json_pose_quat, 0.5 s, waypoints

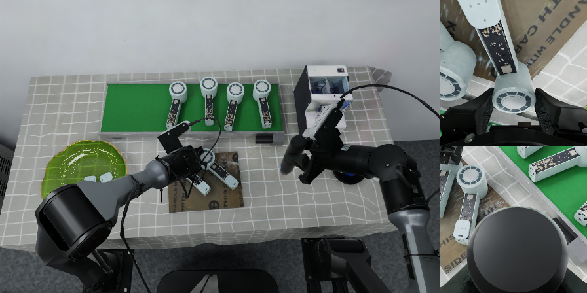R 226 -189 234, 42 54 -72, 78 -63 -2, 37. L 276 105 57, 33 18 -92, -49 87 0, 51. Camera -9 7 857, 38 -3 -92, -5 -100 1
{"right": {"position": [0.226, -0.189, 0.234], "rotation": [0.167, -0.839, -0.399, -0.331], "gripper": 0.037}, "left": {"position": [0.276, 0.105, 0.057], "rotation": [0.188, -0.246, 0.950, 0.048], "gripper": 0.051}}

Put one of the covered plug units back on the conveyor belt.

{"right": {"position": [0.230, -0.189, 0.242], "rotation": [0.162, -0.836, -0.393, -0.346], "gripper": 0.000}, "left": {"position": [0.317, 0.133, 0.126], "rotation": [0.195, -0.201, 0.959, 0.040], "gripper": 0.038}}
